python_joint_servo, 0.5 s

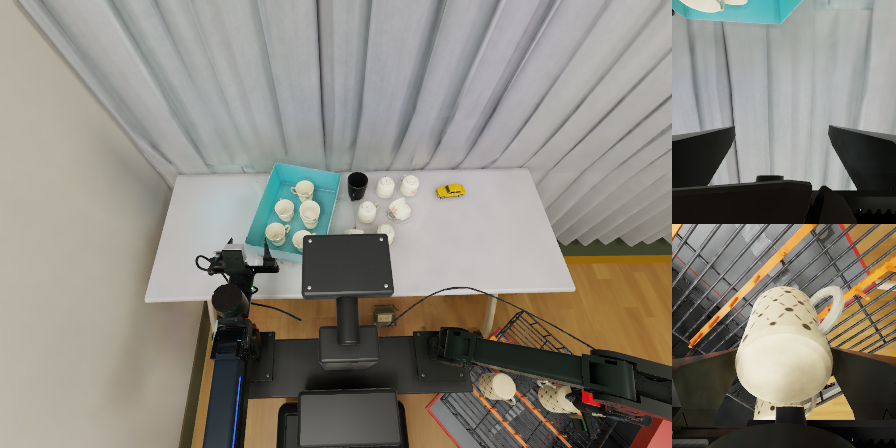R joints -108 146 81 -17 -1 -16, -119 -661 -55, 0 -16 -99, 100 -3 0, 75. L joints 1 4 1 -2 2 0, 245 249 269, 100 1 -8, -1 100 0, 84. Camera -84 23 993, 47 0 -88, 0 -100 0
right.servo_j([-1.879, 2.551, 1.413, -0.296, -0.021, -0.279])
right.gripper.move(0.075)
left.servo_j([0.013, 0.078, 0.021, -0.036, 0.032, -0.008])
left.gripper.move(0.084)

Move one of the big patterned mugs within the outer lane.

right.servo_j([-1.829, 2.521, 1.473, -0.396, -0.022, -0.252])
right.gripper.move(0.034)
